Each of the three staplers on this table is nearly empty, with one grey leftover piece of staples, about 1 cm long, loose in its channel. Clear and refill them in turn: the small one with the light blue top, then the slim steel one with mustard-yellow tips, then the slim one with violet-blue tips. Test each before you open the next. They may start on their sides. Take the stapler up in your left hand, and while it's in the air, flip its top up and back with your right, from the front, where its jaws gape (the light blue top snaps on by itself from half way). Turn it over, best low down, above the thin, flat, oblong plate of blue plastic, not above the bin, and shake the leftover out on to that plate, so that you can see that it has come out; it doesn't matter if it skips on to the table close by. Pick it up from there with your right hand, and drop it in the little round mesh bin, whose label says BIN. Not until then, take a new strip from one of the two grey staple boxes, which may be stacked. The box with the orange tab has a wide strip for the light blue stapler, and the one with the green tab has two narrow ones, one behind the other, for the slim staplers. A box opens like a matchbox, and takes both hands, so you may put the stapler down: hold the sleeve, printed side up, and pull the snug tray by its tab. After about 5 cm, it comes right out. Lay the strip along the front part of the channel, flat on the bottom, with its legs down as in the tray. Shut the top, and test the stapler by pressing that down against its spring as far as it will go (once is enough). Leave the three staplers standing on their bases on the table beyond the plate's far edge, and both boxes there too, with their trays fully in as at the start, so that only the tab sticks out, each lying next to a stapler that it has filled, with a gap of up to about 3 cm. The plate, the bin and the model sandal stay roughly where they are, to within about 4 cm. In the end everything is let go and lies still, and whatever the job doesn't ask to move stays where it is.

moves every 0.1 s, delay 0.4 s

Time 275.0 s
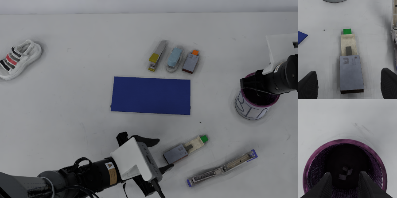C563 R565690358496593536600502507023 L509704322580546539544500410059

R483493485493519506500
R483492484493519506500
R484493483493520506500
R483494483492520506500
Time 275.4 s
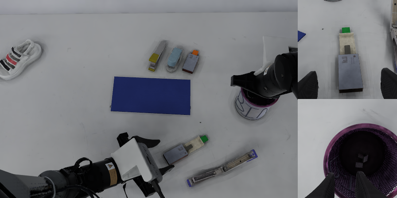C563 R560689354496595530599508489018 L509705322580546539544500410059

R483495483492520506500
R482495482492520506500
R481501480491520506500
R478505479489519506500
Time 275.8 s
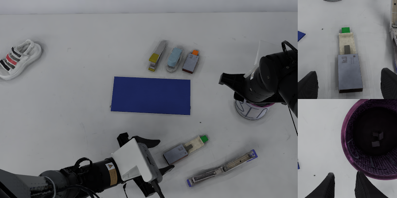C563 R553689349495597524594513467018 L509705322580546539544500410059

R476512477487519505500
R475518474485519504500
R474523473484519504500
R474524472483518504500
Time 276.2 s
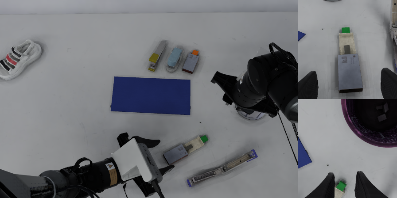C563 R547689345494598519583516446018 L509705322580546539544500410059

R476525471483517504500
R479523472484515503500
R484519475486513502500
R487515480488511502500
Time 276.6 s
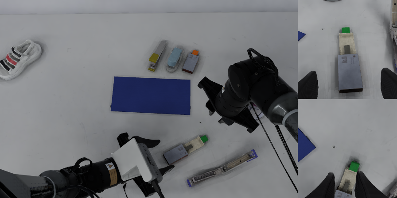C563 R538694339491599509569513429018 L509705322580546539544500410059

R489512483490509502500
R490511484491507501500
R492509485492506501500
R494508486492505501500
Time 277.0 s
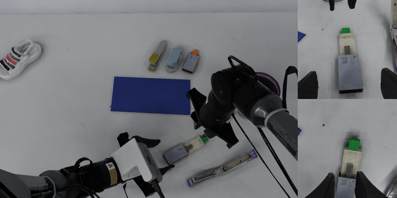C563 R530701334487599499556506417018 L509705322580546539544500410059

R494507486493504501500
R495506486493503500500
R497504489494502500500
R499503493496501499500
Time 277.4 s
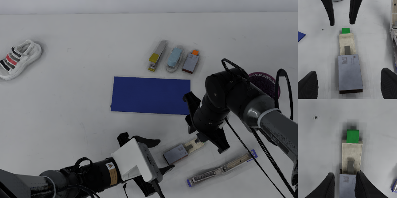C563 R527704332485599496548504413018 L509705322580545539544500410059

R500501493496500499500
R501500493496500500500
R501500492496500500500
R501499493496500500500
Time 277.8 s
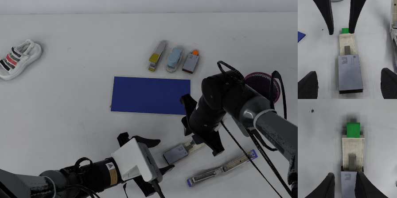C563 R525705332484599495546503411018 L509705322580545539544500410059

R502499492496500499500
R502499492496499499500
R501499493496500500500
R501499494497500500500
R501499496
R501500498
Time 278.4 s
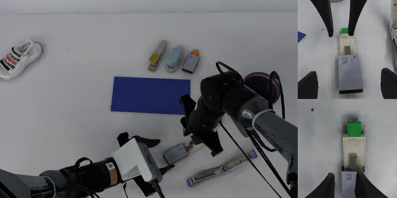C563 R524706331484599495545503411018 L509705322580545539544500410059

hold
hold
hold
L505506502500499501489
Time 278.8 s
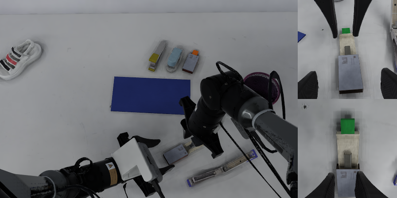C563 R524706330484598493545501411018 L509705322580545539544500410059

L510513505500499500489
L514518506500498500493
L515518505
L515515504501498500500
L514512504
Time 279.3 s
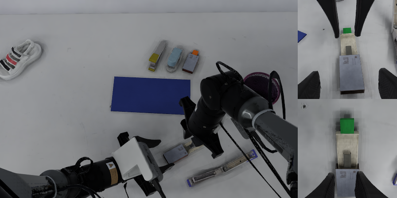C563 R524706330484598493545501411018 L510706323580546539545499411052

L510506502
L506501501
L503497499
L502497498
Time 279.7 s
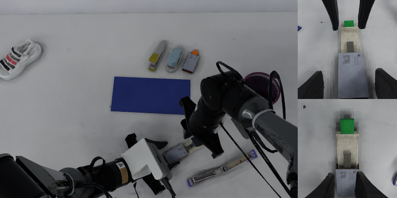C563 R525706330484598493545501411018 L514712325578547541547500412048

L502497498
L502497498500501499477
L502497498500501499477
L501497498500501499488
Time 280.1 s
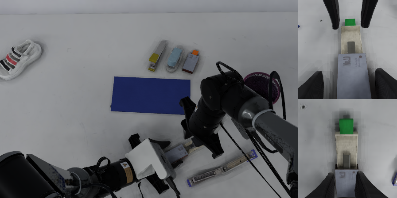C563 R525706330484598492545500411018 L515714326578547542548500412048

L501498498500501499494
L501498499500500499494
L501499499500500500494
R500504500500499500500 L500500499500500500504
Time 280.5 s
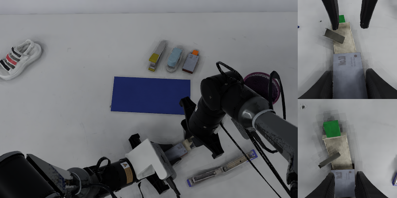C563 R525706330484598492545500411018 L515714326578547542548500412031

R500507500
R500510500
R500508502
R500509502500499500500
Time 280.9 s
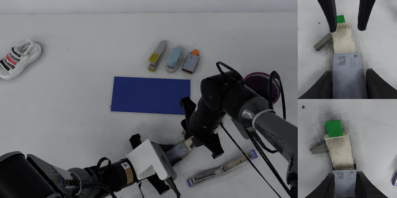C563 R525706330484598492545500411018 L516714326578546542547500412031

R500511502
R499513502500498500500
R499513501
R499510501
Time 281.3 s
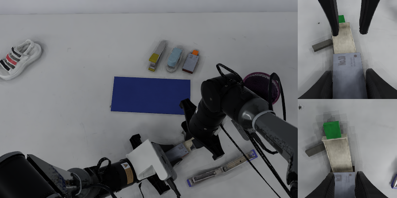C563 R525707329484598492546501411018 L516714325578546542547500412031

R500507501
R499505502
R499504502
R499504502
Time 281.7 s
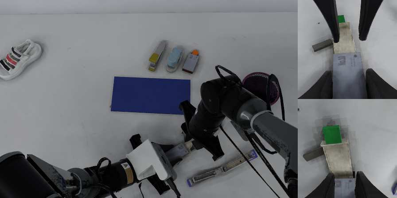C563 R525709329484598492548500412018 L516714325578546542547500412031

R499504502
R499503502
R499502501
R500500501
hold
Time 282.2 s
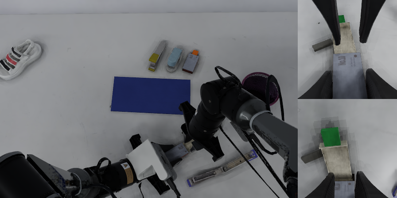C563 R525710329484598491548500412018 L516714325578546542547500412031

hold
hold
R507497504503497494520 L501500498
R514494509507494488520 L502500497
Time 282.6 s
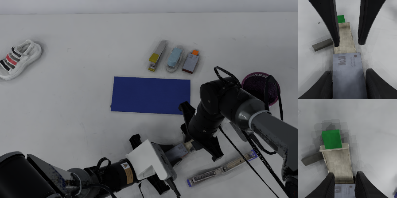C563 R525711330484598492548500412018 L516714325578546542547500412031

R518492512510492485511 L503500495
R519491511510492484500 L504500495
R516490509509492486500 L503500495
R512489508507494490500 L502499497
R510491508506496493500 L502500498
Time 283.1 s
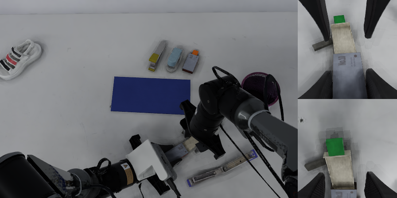C563 R527711331490599495550501414037 L516714325578546542548500412031

R510493507504497495500 L501501498
R510494508504498495500 L501501498
R511495508504498496500 L501501498
R511495508504498496500 L501502499
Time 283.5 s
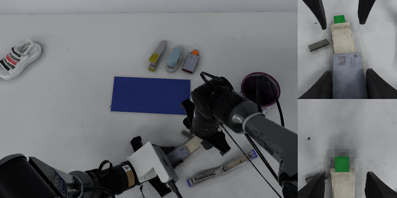C563 R531710333502600501557500418037 L516713324578546542548500412031

R509495507503499497500
R506495505503499498500
R505495504502499498500
R504495504502499498500
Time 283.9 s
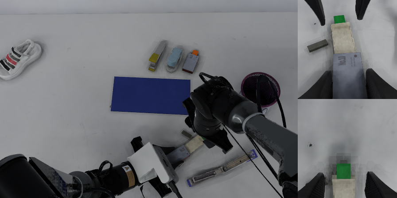C563 R533710334505600503558499419037 L517713324578546542548500412031

R504495504503499498500
R504496503
R503496502
R501498501
